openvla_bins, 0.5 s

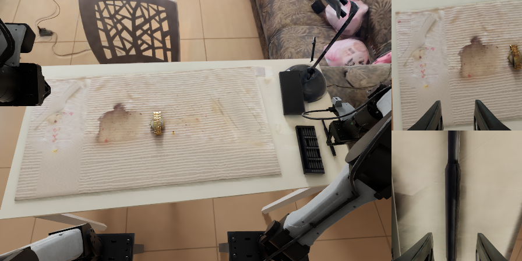R 446 35 785, -6 44 90, 99 -9 11, 37. L -305 -79 470, -6 -7 100, 100 0 6, 29. Camera 728, 5 -43 -90

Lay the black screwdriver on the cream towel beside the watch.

126 125 141 128 128 128 94 128 128 128 128 128 128 79
